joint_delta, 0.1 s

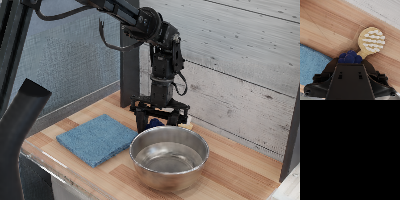R joints 12 32 1 2 63 -15, 357 78 23, -15 -3 -99, 43 -90 -4, 41. Camera -89 -308 431, 64 58 -51, 67 -74 0

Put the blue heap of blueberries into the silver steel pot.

R502493492500513502459
